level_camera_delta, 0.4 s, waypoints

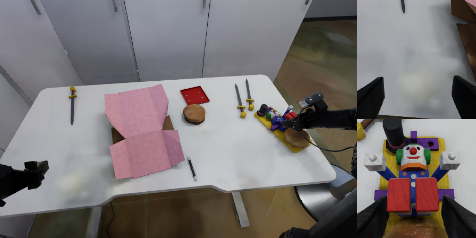R 435 539 459, -31 75 59, 89 0 46, 53. L -349 392 187, -14 70 70, 98 1 19, 69. Camera 607, 0 76 65, 100 0 0

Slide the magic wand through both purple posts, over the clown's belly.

R497458479499500500501 L500500500500500500501
